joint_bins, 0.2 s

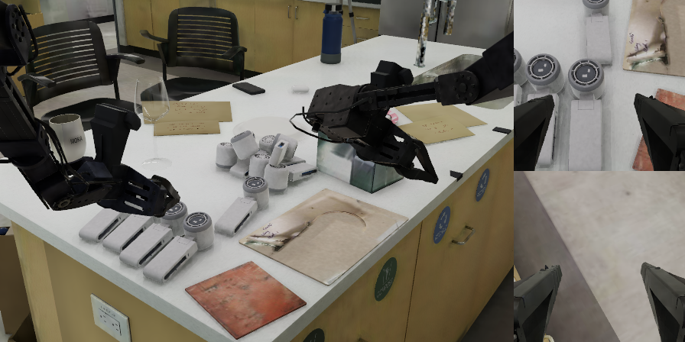R joints 24 40 -20 -54 90 106, 503 -252 191, 13 -82 -55, -96 -24 14, 62. L joints -1 19 30 59 -38 -33, 506 174 177, 74 -54 -41, -61 -79 -6, 62. Camera -285 107 577, 90 -10 -42, -11 -99 0

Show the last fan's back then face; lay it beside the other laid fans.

128 128 128 128 128 128 254 128 128 129 127 128 129 254
